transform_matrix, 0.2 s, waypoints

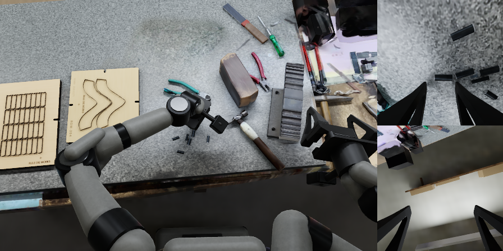R 277 -241 428, 93 1 -36, 9 96 28, 89. L 446 26 17, 0 -1 -100, -83 56 0, 39. Camera 8 39 1068, 37 1 -93, -2 -100 -2
right matrix: -0.349 0.092 0.933 0.277 0.292 0.956 0.015 -0.241 -0.891 0.277 -0.360 0.428; gripper: 0.089
left matrix: -0.560 -0.828 -0.003 0.446 -0.828 0.560 -0.006 0.026 0.007 -0.001 -1.000 0.017; gripper: 0.039

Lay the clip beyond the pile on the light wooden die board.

left matrix: -0.561 -0.828 -0.001 0.445 -0.828 0.561 0.000 0.028 0.001 0.001 -1.000 0.009; gripper: 0.040
